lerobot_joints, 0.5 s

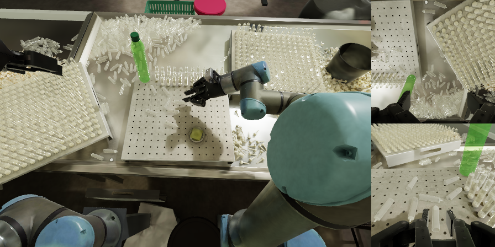R joints 85 -71 120 -139 -36 90, 520 3 112, 7 81 -58, 100 -9 1, 31. L joints 72 -126 112 -105 -83 -15, 380 357 411, 48 -2 -88, 1 100 -2, 88. Camera 86 2 747, 43 1 -90, 3 -100 1
{"right_j1.pos": 85.0, "right_j2.pos": -71.2, "right_j3.pos": 120.2, "right_j4.pos": -138.8, "right_j5.pos": -35.7, "right_j6.pos": 90.1, "right_grip.pos": 35, "left_j1.pos": 72.2, "left_j2.pos": -125.9, "left_j3.pos": 112.1, "left_j4.pos": -104.6, "left_j5.pos": -83.1, "left_j6.pos": -14.8, "left_grip.pos": 100}

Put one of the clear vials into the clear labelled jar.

{"right_j1.pos": 86.7, "right_j2.pos": -66.0, "right_j3.pos": 121.7, "right_j4.pos": -149.4, "right_j5.pos": -35.8, "right_j6.pos": 94.8, "right_grip.pos": 35, "left_j1.pos": 72.2, "left_j2.pos": -125.9, "left_j3.pos": 112.1, "left_j4.pos": -104.6, "left_j5.pos": -83.1, "left_j6.pos": -14.8, "left_grip.pos": 100}
